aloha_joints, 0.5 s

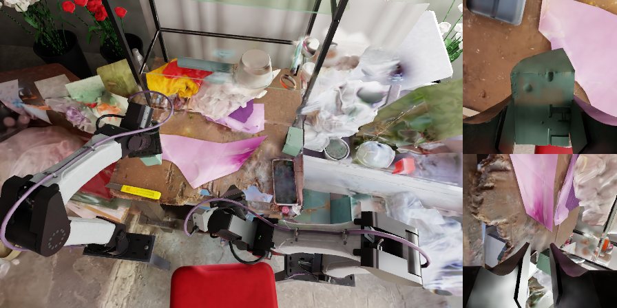R joints 82 82 37 1 43 -48, 177 -21 111, 75 43 -51, 51 11 85, 23. L joints -13 78 50 -33 -14 -24, 299 272 93, 51 13 -85, 26 -97 0, 51. Camera -94 -31 864, 47 3 -88, 11 -99 2
[-0.223, 1.361, 0.880, -0.579, -0.246, -0.417, 0.59, 1.432, 1.424, 0.641, 0.015, 0.745, -0.835, 0.26]

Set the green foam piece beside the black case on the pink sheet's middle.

[-0.505, 1.569, 1.120, -0.711, -0.438, -0.750, 0.44, 1.432, 1.424, 0.641, 0.015, 0.745, -0.835, 0.27]
